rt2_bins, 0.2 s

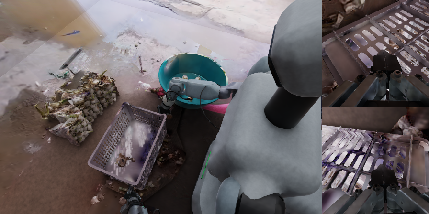R 416 -165 103, 18 53 -83, -96 -8 -26, 0. L 377 266 104, 55 -45 -70, 80 7 59, 0. Camera 168 295 1145, 23 -47 -85, -90 -44 0

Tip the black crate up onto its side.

0 109 128 142 131 121 130 255 109 128 142 127 128 128 255
